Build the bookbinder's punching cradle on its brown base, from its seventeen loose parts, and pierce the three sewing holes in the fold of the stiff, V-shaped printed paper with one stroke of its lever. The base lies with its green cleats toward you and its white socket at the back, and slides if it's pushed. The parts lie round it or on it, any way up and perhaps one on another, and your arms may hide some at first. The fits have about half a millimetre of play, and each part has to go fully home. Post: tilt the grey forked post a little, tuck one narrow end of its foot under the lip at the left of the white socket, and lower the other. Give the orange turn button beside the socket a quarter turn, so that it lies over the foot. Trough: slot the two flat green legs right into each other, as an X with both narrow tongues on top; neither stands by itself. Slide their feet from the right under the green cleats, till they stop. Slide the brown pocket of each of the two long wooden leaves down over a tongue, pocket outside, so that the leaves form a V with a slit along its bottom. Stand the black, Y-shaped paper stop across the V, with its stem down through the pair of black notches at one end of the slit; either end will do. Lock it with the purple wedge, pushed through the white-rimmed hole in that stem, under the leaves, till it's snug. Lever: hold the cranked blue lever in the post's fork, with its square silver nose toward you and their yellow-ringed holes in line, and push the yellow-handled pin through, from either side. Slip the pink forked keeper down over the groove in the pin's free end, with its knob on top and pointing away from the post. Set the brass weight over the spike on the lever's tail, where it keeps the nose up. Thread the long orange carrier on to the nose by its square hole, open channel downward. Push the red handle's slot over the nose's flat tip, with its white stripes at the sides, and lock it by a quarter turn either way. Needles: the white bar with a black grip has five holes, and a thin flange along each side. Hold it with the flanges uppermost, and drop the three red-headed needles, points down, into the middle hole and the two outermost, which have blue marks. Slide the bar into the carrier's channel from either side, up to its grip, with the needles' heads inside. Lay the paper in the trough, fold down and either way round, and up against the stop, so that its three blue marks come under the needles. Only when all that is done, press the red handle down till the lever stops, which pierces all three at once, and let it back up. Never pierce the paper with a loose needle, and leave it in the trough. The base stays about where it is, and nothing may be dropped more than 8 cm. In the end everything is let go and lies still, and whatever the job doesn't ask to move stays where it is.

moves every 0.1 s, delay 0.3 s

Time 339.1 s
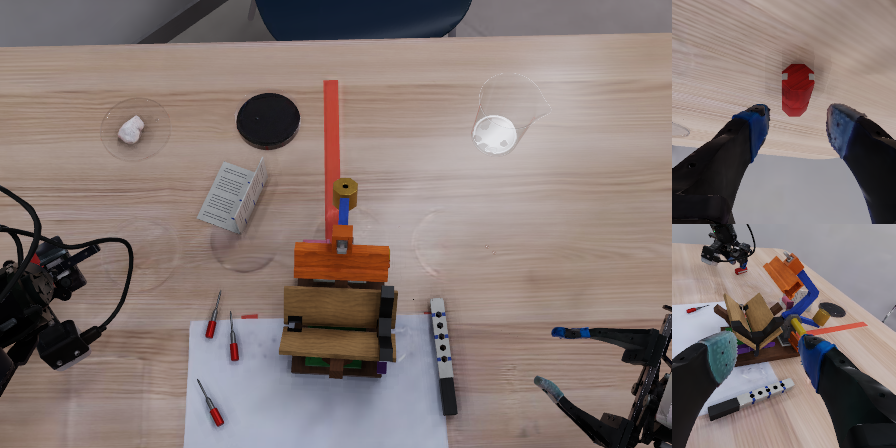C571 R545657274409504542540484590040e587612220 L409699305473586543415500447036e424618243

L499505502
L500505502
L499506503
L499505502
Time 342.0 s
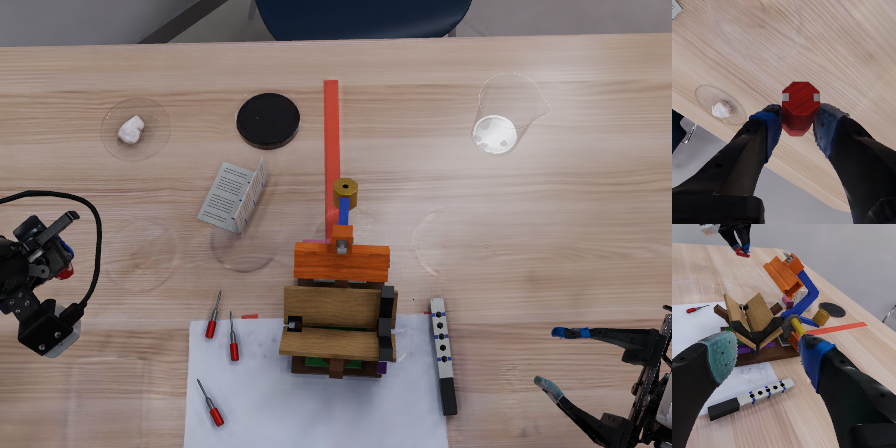C571 R545657274409504542540484590039e587612220 L424683304521591536424538447020e416610240

L514486497498498482490
L516487498498498482490
Re502496503 L517489498498498481490
Re502496504 L518490497498498481490
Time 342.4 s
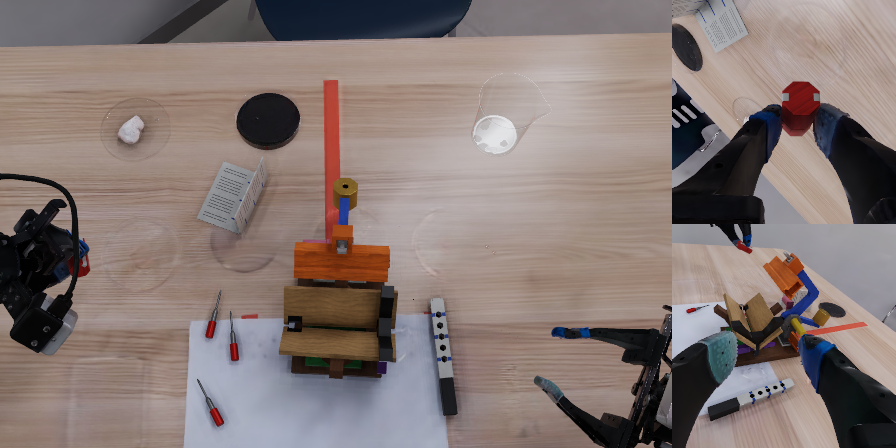C571 R545657274409504542540484590039e588612220 L431678303541585534436553445020e416610239

L519490496498497481490
L519490496498497481490
L518491496498497481490
L518492496498496481490
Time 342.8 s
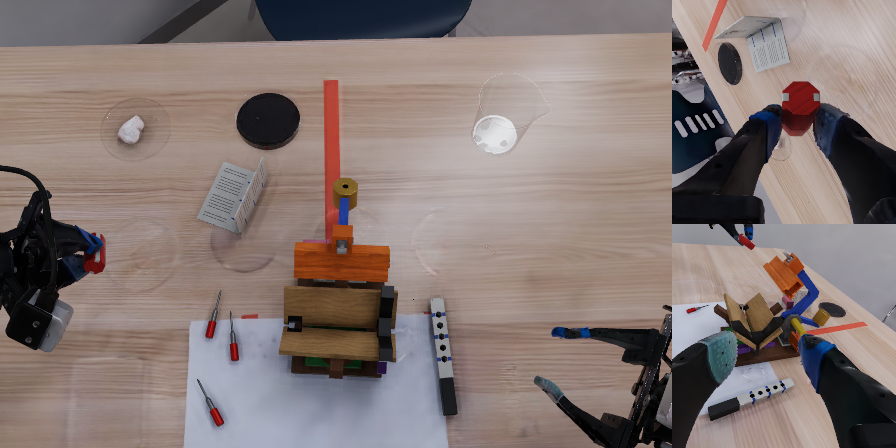C571 R545657274409504541540484590039e588611220 L438673303561572534453567442020e417611239

L519491496498496481490
L521491495498496481490
L521491495498496481490
L521492494498495481490
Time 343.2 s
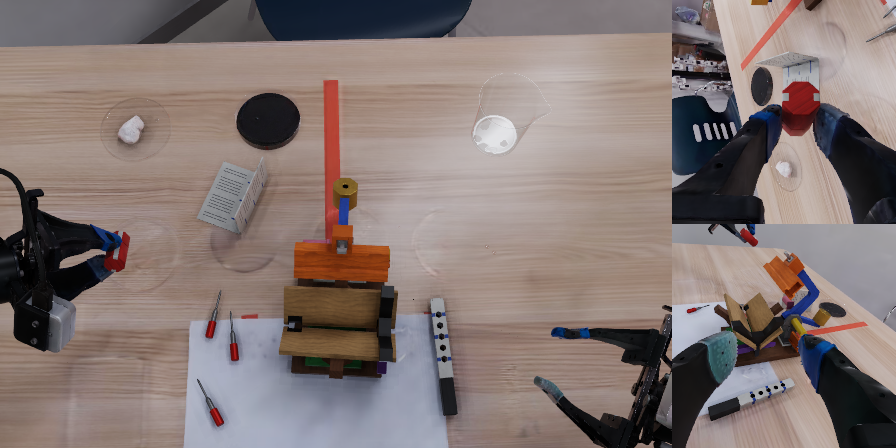C571 R544657274409504541540484590039e588611221 L446668302577553536475576440020e418614239

L521493494498494481490
L521493493498494482490
L521493493498494482490
L520493494497493482490
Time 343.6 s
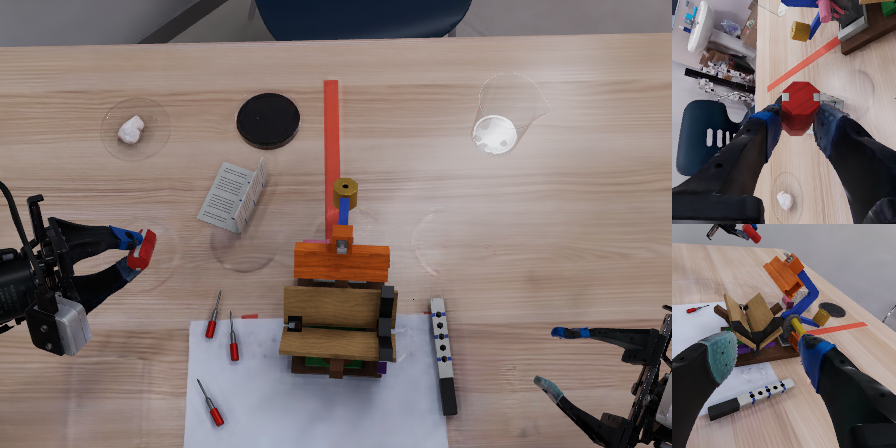C571 R544657274409504542540484590039e588611221 L454664301585532541500579438020e420618237

L521494494497493482490
L522493493498492482490
L522493493498492482490
L522494493497492482490
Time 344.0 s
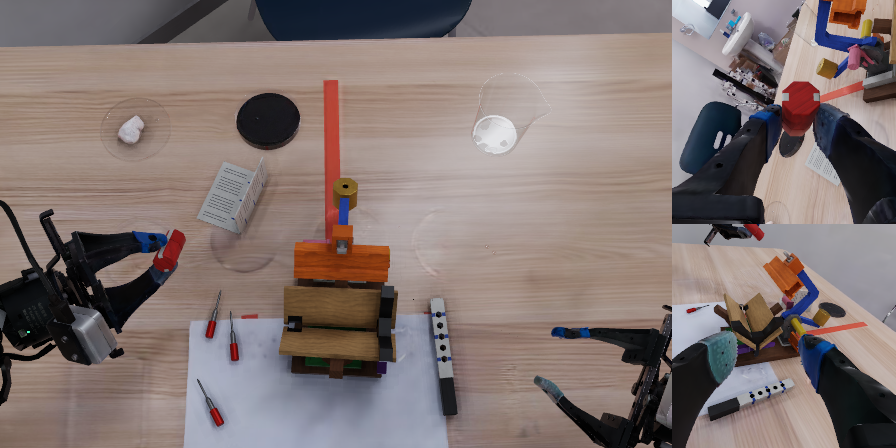C571 R544657274409504542540484590039e588611221 L463659300586508550528574438020e422623232

L521494494497491482490
L522493493497490482490
L522493493497489483490
L522494493496489483490
